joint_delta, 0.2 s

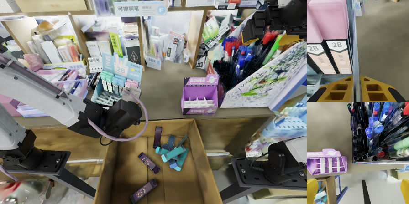R joints 15 77 99 -83 8 14, 277 -349 328, 51 0 -86, -1 -100 0, 94. L joints -79 102 44 14 -62 -27, 215 70 105, 93 -16 -32, -24 -94 -23, 3. Camera -157 -43 499, 69 6 -72, 6 -100 -2

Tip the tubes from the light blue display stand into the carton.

L443480442552498740498
